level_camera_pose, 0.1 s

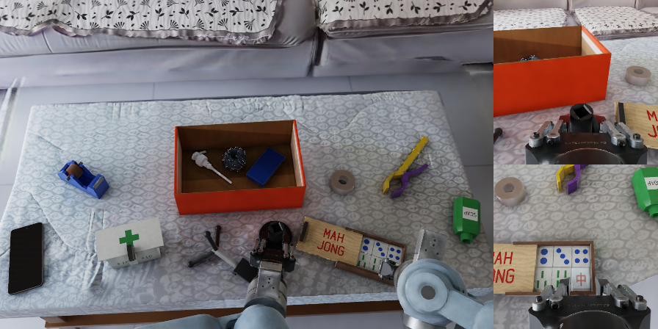R 313 920 305, 14 90 41, 95 0 -32, 37. L 66 923 395, 14 50 85, 99 1 -16, 34. Camera 967, 0 85 52, 100 0 0
R578730326514590541595500468037 L516731349514550585599501484034

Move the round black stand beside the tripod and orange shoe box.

L517731349514550585599501484051
